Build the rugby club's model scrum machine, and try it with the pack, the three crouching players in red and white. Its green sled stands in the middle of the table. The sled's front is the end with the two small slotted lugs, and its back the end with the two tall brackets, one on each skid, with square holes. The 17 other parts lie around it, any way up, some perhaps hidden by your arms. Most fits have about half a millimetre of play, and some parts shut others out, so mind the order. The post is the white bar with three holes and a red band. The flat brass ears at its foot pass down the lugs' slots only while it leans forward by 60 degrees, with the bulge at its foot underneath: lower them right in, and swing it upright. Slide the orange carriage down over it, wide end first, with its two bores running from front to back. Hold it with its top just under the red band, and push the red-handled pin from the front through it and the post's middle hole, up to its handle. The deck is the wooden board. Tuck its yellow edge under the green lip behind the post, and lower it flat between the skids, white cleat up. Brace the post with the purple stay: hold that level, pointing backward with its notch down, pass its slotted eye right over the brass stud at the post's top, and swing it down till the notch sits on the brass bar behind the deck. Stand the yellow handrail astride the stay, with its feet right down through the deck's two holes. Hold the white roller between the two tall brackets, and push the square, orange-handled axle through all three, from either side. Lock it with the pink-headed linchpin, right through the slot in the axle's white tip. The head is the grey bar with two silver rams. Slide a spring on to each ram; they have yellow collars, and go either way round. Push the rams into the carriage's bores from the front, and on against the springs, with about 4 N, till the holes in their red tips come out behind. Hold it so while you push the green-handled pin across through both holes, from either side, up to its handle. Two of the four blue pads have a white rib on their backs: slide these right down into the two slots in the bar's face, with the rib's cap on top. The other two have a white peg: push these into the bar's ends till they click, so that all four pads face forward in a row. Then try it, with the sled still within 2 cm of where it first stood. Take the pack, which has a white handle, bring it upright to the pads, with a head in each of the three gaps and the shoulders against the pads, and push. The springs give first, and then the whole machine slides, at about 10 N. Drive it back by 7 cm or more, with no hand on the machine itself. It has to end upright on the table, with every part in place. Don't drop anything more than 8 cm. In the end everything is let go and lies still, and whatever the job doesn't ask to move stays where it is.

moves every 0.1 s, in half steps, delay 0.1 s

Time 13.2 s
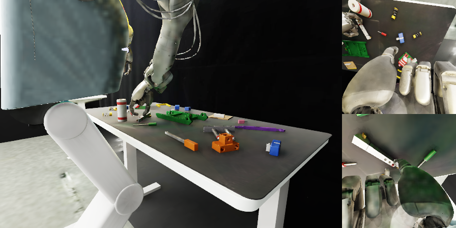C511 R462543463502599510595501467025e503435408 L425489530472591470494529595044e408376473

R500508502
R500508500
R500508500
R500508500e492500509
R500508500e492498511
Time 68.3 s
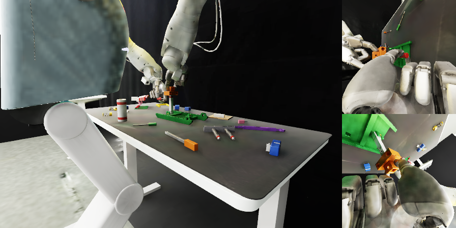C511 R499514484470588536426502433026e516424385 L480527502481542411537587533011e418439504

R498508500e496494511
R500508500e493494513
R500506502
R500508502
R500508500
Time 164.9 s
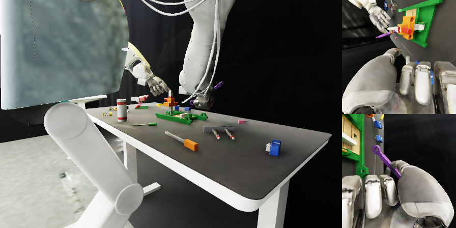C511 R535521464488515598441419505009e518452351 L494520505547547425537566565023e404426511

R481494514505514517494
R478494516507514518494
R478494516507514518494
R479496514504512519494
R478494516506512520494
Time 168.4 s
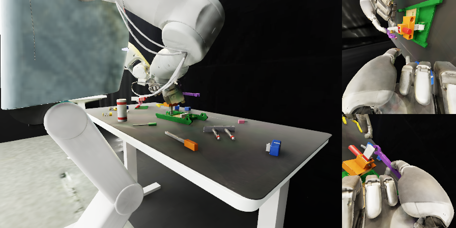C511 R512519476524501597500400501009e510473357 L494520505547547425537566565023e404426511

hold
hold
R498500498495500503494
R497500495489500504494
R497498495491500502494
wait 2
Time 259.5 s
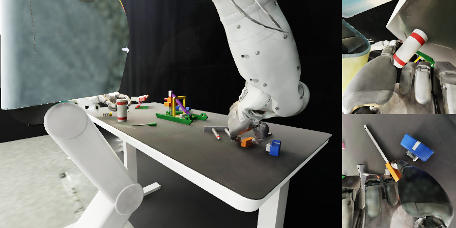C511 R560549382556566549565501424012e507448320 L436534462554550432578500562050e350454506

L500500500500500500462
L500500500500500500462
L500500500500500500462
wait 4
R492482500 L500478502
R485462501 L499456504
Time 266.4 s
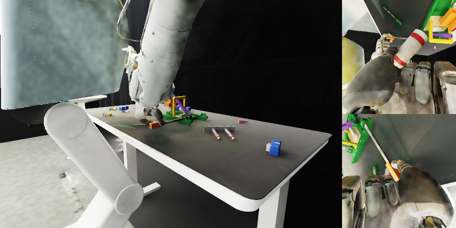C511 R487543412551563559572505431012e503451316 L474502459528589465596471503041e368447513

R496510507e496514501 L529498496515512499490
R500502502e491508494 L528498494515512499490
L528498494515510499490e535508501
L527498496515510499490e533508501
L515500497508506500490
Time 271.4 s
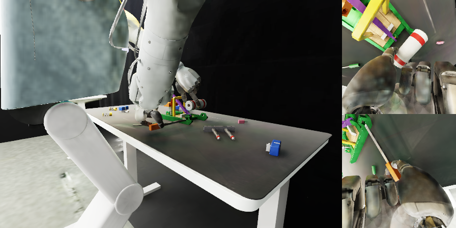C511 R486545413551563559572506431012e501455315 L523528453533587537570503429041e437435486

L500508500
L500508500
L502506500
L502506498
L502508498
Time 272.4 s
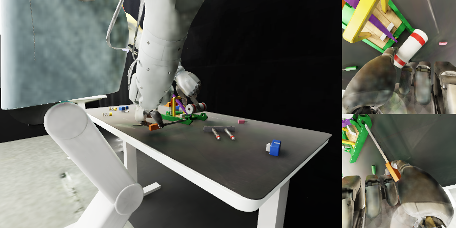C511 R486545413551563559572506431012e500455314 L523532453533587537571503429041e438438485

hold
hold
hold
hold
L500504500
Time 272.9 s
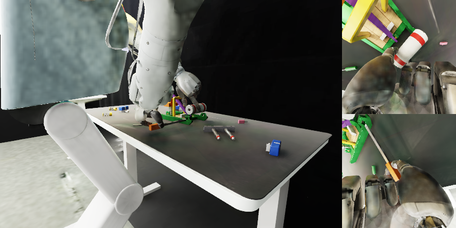C511 R486545413551563559572506431012e500456314 L523533453533587537570503429041e438438485

L500506500
L500508500
L502508500
L500506500500498498490
L500506500
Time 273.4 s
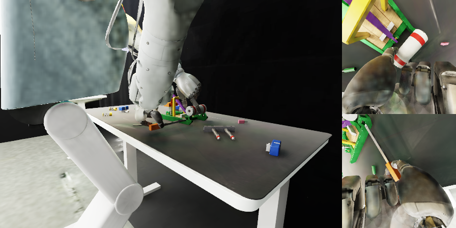C511 R486545413551563559572506431012e500456314 L524534453534587537571502429041e439440484

L500508500
L500508500
L500508500
L500508500
L500508500
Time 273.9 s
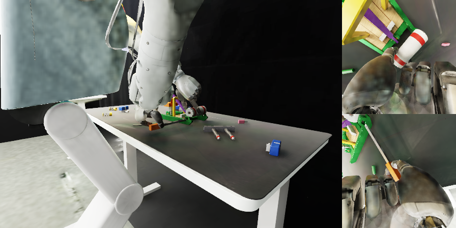C511 R486545413551563559572506431012e500456314 L524536453534586537571502430041e439441484

L500508500
L500508500
L500508498
L500506498
L500506500
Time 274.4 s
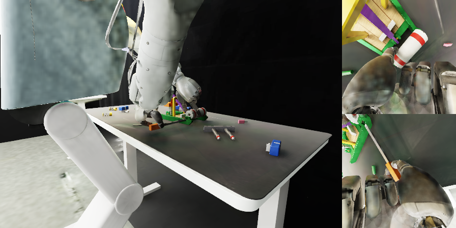C511 R486545413551563559572506431012e500456314 L524538453534586537571502430041e439442483

L500508500
L500508500
L500508500
L500508500
L500508500
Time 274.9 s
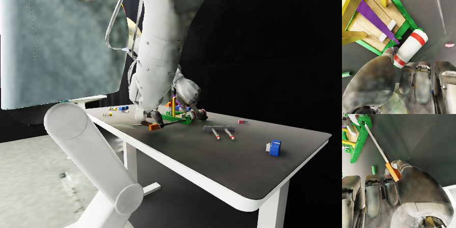C511 R486545413551563559572506431012e500456314 L524541453534586537571502430041e439444482

L500506500
L500506500
L500508500
L500508500
Le506496493
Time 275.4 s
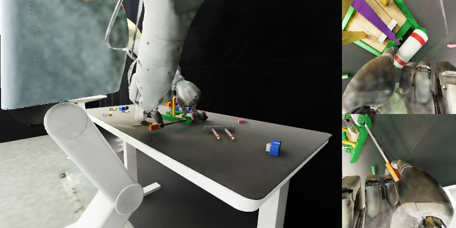C511 R486545413551563559572506431012e500456314 L524542453534586537571502430041e439445482

Le505494495
hold
hold
hold
hold
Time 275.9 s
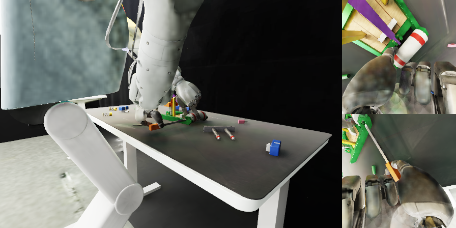C511 R486545413551563559572506431012e500456314 L524543453534586537571502430041e440445481

hold
R502500502
R503500505502498502491
R505500507504498503491
R507498508
R505498507504500501491
R505500507
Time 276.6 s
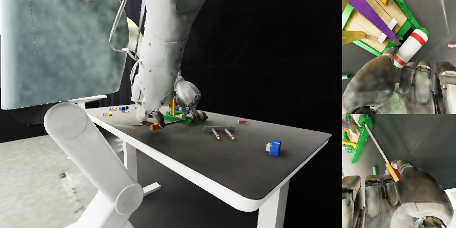C511 R488545414550562560573508432012e500456314 L524543453534586537571502430041e440445481

R503500505
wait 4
R502500502
R505500505
R505500505
R505500505
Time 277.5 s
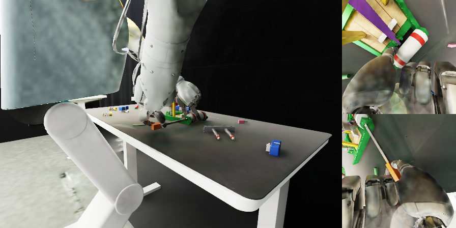C511 R489545416549562561573509432012e500456315 L524543453534586537571502430041e440445481

R505500505
R505500505
R505500505
R505500505
R507500506
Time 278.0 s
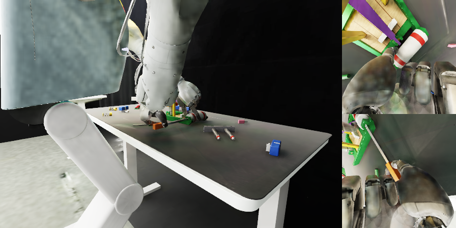C511 R490545417549562561573509432012e500457315 L524543453534586537571502430041e440445481

R505500503500500502491
R505500503
R505500505
R507502506
R507502506
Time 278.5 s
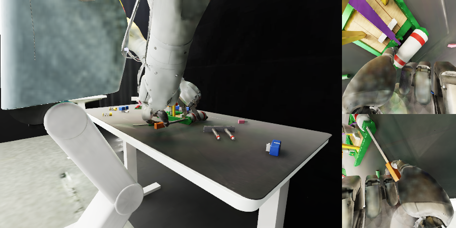C511 R491544418549562561573509432012e501457316 L524543453534586537571502430041e440445481

R505500503500498498491
R504500503e491508494
R505500505503500496491e491510494
R503502505500502502491
R507500506495504505491
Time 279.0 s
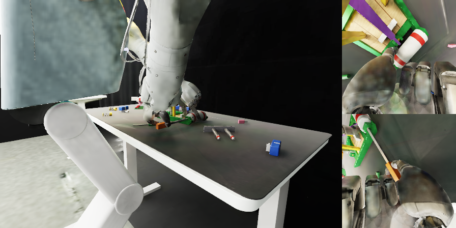C511 R492545420549562561573509432012e500459316 L524543453534586537571502430041e440445481

R505502503
R505500503503498496491
R507500506506496493491
R505500507503496496491
R505498507498498502491
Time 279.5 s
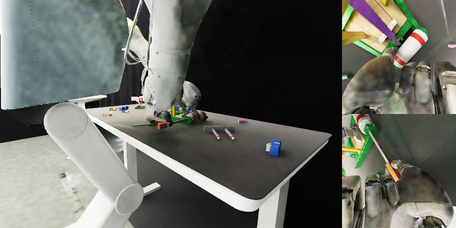C511 R494545420549561562574508433012e500459316 L524543453534586537571502430041e440445481

R500500500500500500491
R500500500500500500491
hold
hold
hold
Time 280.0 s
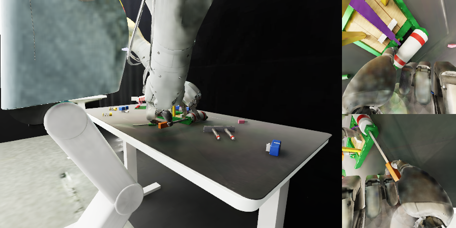C511 R494545421549562561574508433012e500460317 L524543453534586537571502430041e440445481

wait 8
R502500502
R504500503
R504498503502502498491
R505498503
R507500506498500502491
R507500508495498503491
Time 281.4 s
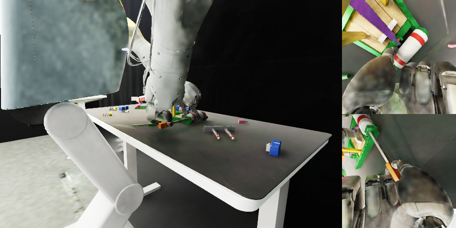C511 R495545422549562561574508433012e500460317 L524543453534586537571502430041e440445481

R507502506498496502491
R505500503502500498491
R500500500500500500491
hold
hold
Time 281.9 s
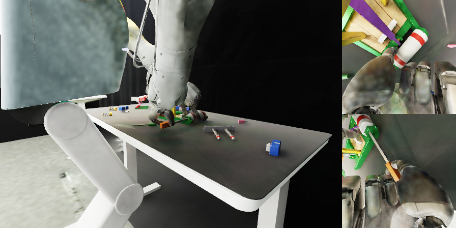C511 R496545422547563561574508434012e501460317 L524543453534586537571502430041e440445481

hold
hold
L500498500
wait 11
R502500500
R502500498
hold
hold
hold
hold
R502500500
R502498502
R504500503
R505500503
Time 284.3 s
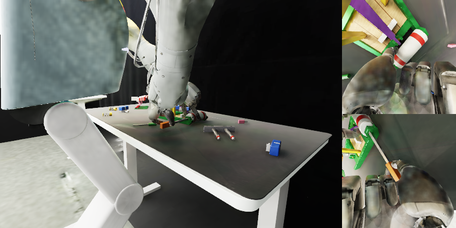C511 R496545422547564561575508434012e501460317 L524542453534586537571502430041e440445481

R505500505
R505500505502500498491
R505500505
R507498506500498500491
R505498505498496502491
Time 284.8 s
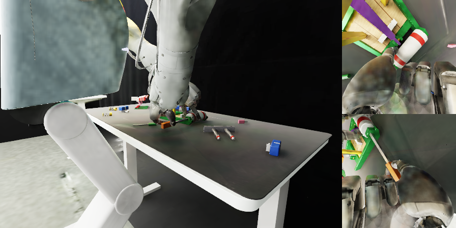C511 R497545423547563562575508435012e501461318 L524542453534586537571502430041e440445481

R505500507e492510498
R500500500
R500500500
hold
hold
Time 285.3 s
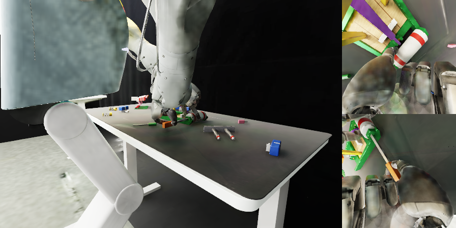C511 R498545424546564562576508435012e500462318 L524542453534586537571502430041e440445481

hold
hold
R498500502500502500491
R495500505498504500491
R497500504
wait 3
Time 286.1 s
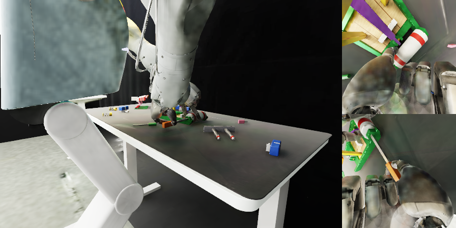C511 R498545424547564560575508434012e500462318 L524542453534586537571502430041e440445481

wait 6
R500500498
R502500498
hold
hold
hold
hold
hold
R502500500
R502500502
R504500503
R505500503
R505500505500498500491
R505500505500496500491
R505500507
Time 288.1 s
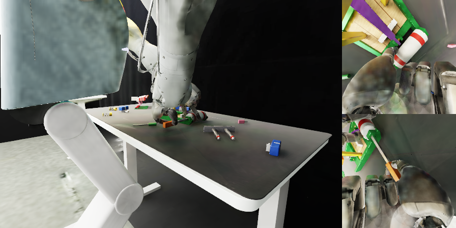C511 R499545425546564561576508435012e500462318 L524542453534586537571502430041e440445481

R500500500
R500500500
hold
hold
hold
hold
L500498498
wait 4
R500500502498502500491
R497498504498504502491
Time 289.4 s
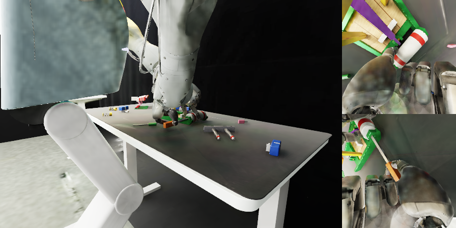C511 R499545425546565561575507435012e500463319 L524542453534586537571502430041e440444481

R497498504
hold
hold
hold
R500500500
R500498500
R500498500
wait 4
R502500500
hold
hold
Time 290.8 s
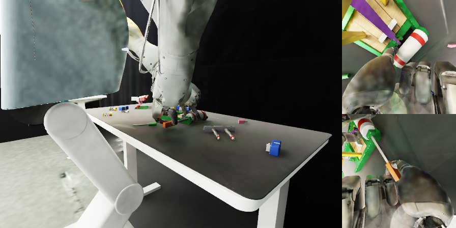C511 R499545425546565560575508434012e501463319 L524542453534586537571502430041e440444481

hold
hold
R500500498
R502500498
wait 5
R502500500
R502500502
R504500503
R504500503500498498491
R500500500500500500491
hold
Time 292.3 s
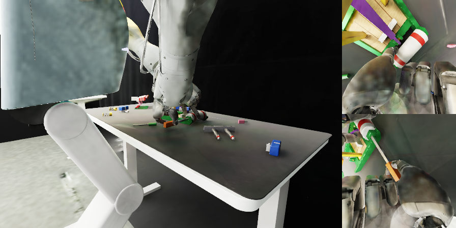C511 R499545426546565560575508434012e501463319 L524542453534586537571502430041e440444481

hold
hold
hold
L500502500
L500502500
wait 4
R502500500
R504500503
R504500503
R503500505500498500491
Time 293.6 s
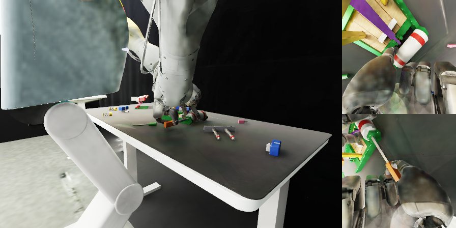C511 R500545426546565560575508434012e501463319 L524542453534586537571502430041e440445481

R505500505
R505500505500496500491
R505500505500498498491
R505500505500502498491e490514498
R505500505500508502491e489516496
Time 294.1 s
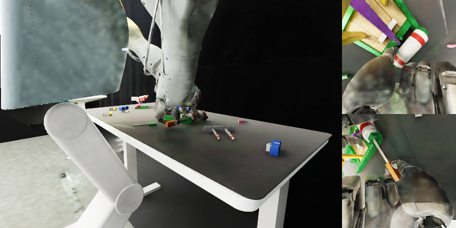C511 R501545427546565561576507435012e501464320 L524542453534586537571502430041e440445481

R502500502500506502491
hold
hold
hold
L498500502502500500515
L498500502502500500515
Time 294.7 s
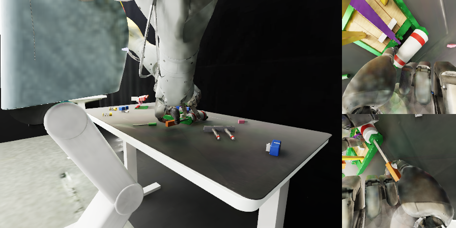C511 R501545428547565559574508433012e499465319 L524542453534586537571502430041e440445481

L500500500500500500515
hold
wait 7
L500498500
L500496498
L498494498
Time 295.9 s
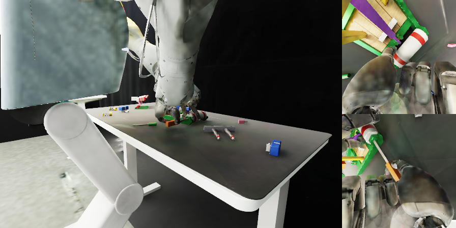C511 R501545428547565559574508433012e499465319 L524542453534586537571502430050e440444481

L496492497
L498492498
L498494500
L498494500
L498494498
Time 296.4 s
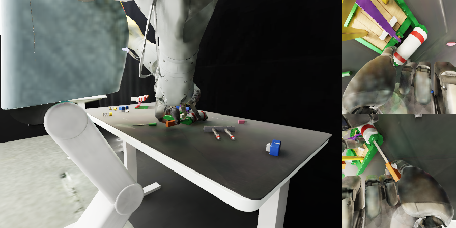C511 R501545428547565559574508433012e499465319 L523540452534586537571503429050e440443482

L498492498
L498492500
L498494500
L498494498
L498492498
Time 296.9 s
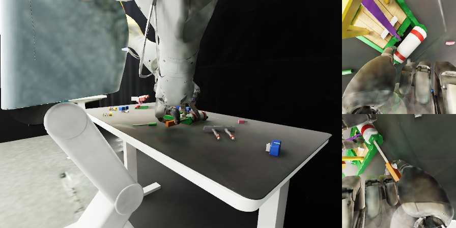C511 R501545428547565559574508433012e499465319 L522539451534586537571503429050e440441482

L498492498
L498492500
L496494499
L498496500
hold
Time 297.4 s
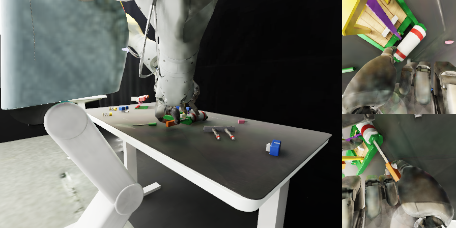C511 R501545428547565559574508433012e499465319 L521537451534586537571503429050e439439483

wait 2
L495480495
L490460490
L490452490
L492454490
L497474495
